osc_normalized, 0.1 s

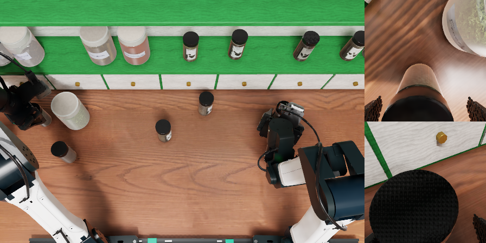R 376 -270 49, 83 -34 -45, -37 -93 1, 71. L 376 467 74, 15 -21 -97, -71 -70 4, 73. Camera 31 32 906, 36 0 -93, 0 -100 0

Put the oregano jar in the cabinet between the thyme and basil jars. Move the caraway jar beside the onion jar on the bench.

[0.004, -0.001, 0.002, 0.000, 0.000, 0.000, -0.41, 0.000, 0.000, 0.000, 0.000, 0.000, 0.000, -0.41]
